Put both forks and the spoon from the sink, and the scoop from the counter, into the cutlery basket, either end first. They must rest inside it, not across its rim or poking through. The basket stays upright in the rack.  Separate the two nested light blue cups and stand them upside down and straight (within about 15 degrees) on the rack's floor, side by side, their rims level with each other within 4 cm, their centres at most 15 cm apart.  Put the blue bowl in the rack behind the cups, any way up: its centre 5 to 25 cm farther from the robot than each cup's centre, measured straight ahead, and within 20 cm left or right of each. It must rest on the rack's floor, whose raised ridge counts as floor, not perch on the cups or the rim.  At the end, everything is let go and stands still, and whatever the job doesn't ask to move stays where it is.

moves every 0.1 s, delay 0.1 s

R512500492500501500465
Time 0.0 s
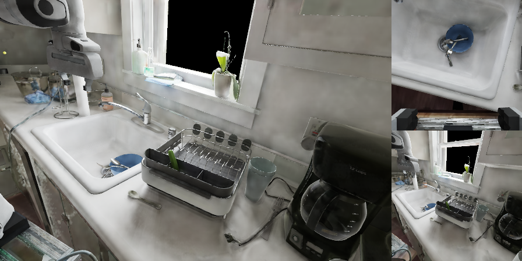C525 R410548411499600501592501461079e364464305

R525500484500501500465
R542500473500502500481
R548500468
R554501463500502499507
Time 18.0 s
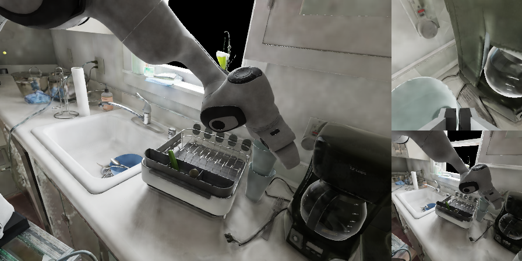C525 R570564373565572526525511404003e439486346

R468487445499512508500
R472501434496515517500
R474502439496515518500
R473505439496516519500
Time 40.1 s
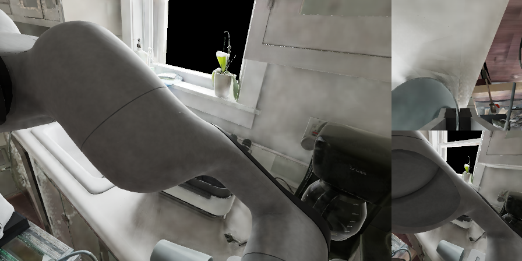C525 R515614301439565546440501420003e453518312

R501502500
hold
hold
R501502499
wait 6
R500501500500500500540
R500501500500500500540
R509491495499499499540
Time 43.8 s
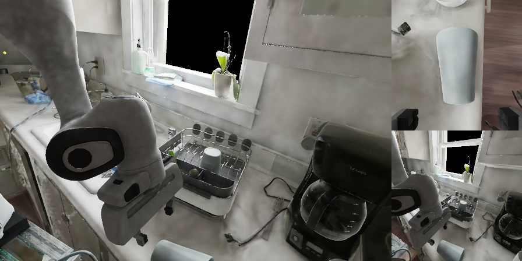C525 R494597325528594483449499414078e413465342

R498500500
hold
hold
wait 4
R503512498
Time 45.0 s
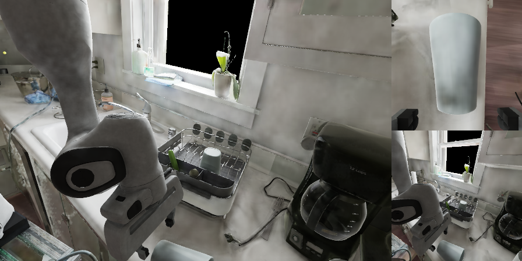C525 R495607323528595483450499413078e422471344

R509523496
R508522495
R509523497
R506514500
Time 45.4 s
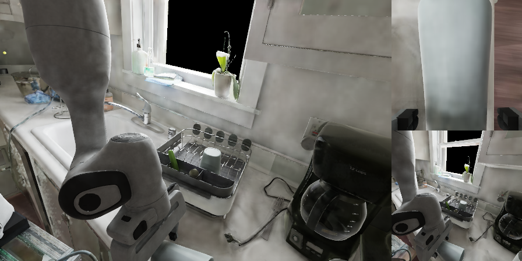C525 R498616321528595484451500413078e432478344

R503505500
hold
hold
hold
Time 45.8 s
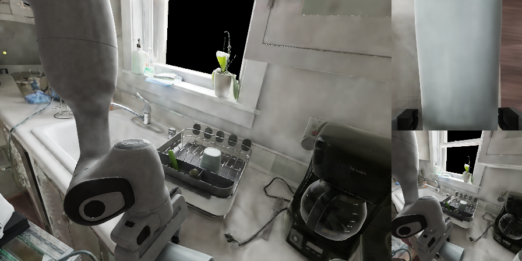C525 R499618321529595484451500413078e435480344

hold
R500501500500500500495
R500501500500500500495
R500501500500500500493
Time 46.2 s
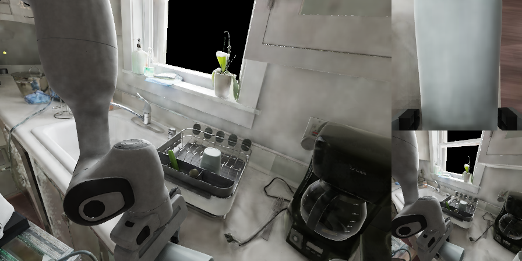C525 R499618321528595484451500413072e435480344

R500500500500500500493
R500500500500500500495
R500500500500500500493
R500500500500500500495
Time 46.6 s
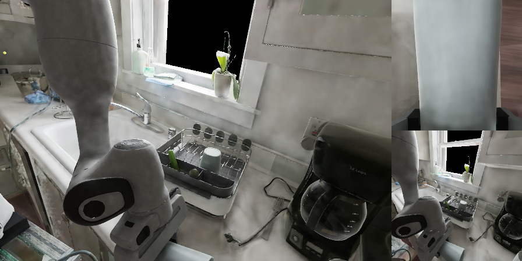C525 R499618321528595484451500413062e435480345

R500500500500500500495
R500500500500500500506
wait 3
R501487501501498502500
R501473503502496504500
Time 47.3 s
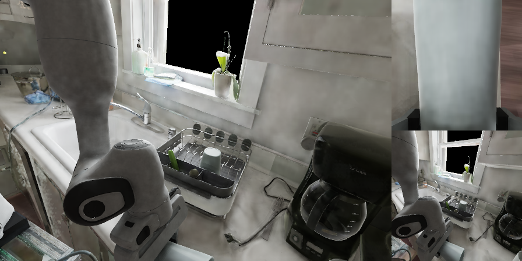C525 R499618322528595485451500413062e433479343

R502452503503495506500
R501443503503493508500
R501439507503491510500
R502436510503490511500
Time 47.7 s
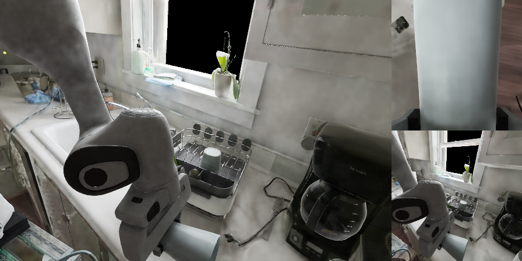C525 R500599323521597489459499409062e417467332

R503435519498486515500
R503437523493481517500
R505449530486476520500
R505458533481472521500
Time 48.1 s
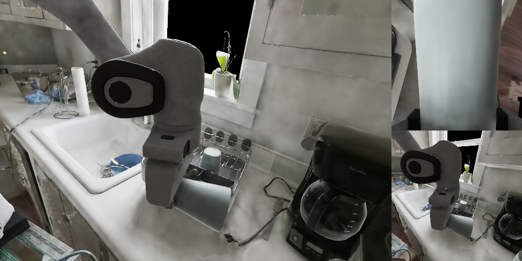C525 R502573330502599485485486402062e401460335

R505468536477472520500
R506472537477472519500
R505475535477472519500
R506475536477472520500
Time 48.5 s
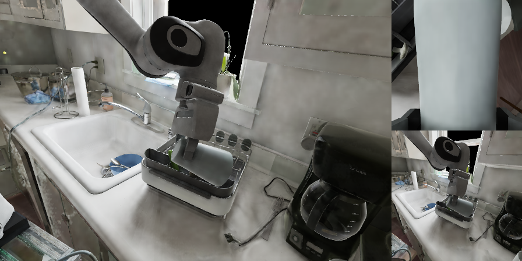C525 R503559345488587452534458416062e406462341

R505477539477472521500
R504481540477472521500
R502487543478473522500
R501490544478474523500
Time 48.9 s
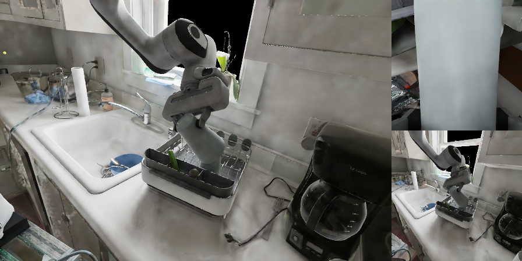C525 R505549364495558419581455463062e417468350

R500494546478474524500
R500497548478474525500
R499504546479477523500
R499509544480479521500
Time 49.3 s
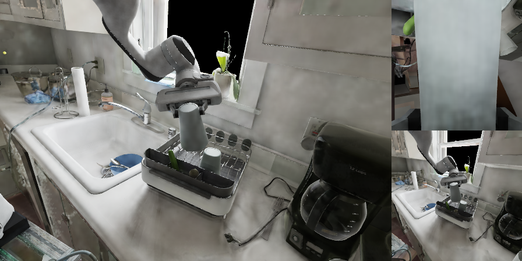C525 R505548381511533406598479504062e423475360

R500525528487486515500
R500537515493492508500
R502544502497498504500
R501545501
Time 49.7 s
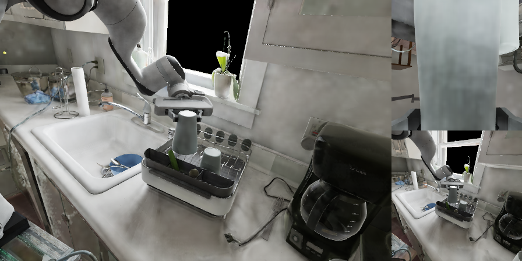C525 R505563391524520405597499525062e430485369

R499543502
R500540502
R500531501
R500524502
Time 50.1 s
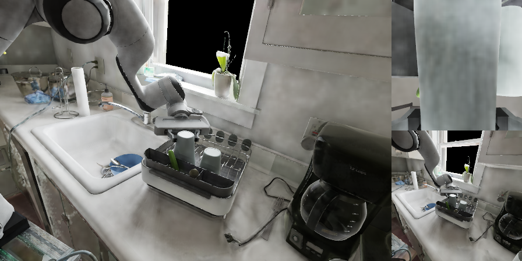C525 R505578391524520405597500524062e434492372

R499514502
R499511502
R499506501
R499502501
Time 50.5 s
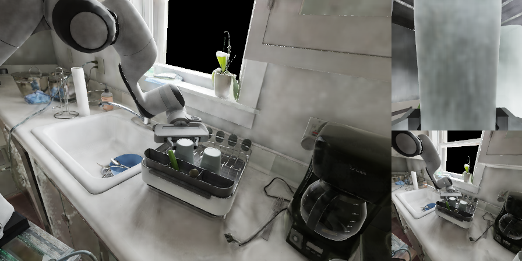C525 R505584392524519405597499524062e436496374

hold
hold
hold
hold
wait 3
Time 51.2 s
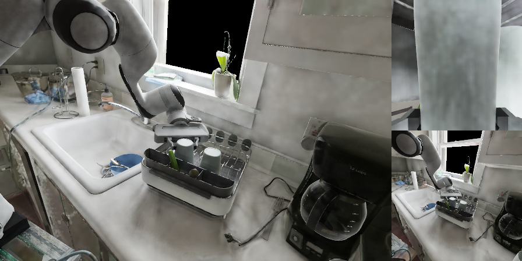C525 R505584392524519405597500524062e436496374

hold
hold
R500500500501500500517
R500500500501500500517
R501485499500500500512
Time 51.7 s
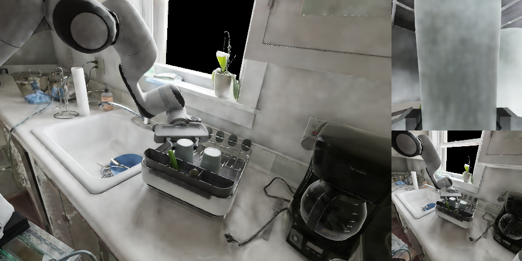C525 R505585392523521405597500524072e436496374

R501468499
R495458502501503499500
R486459505503506499500
R468473514509515500500
